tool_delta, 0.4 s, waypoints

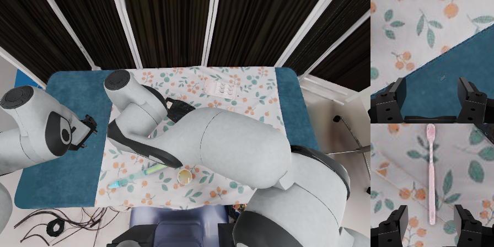R -167 718 272, 0 100 1, 100 0 1, 47. L -366 684 202, 0 100 0, -52 0 -85, 53. Camera 859, 2 93 36, 100 -2 0

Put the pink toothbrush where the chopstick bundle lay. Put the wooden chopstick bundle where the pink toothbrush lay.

R499501490500499499502 L499500500500500500501
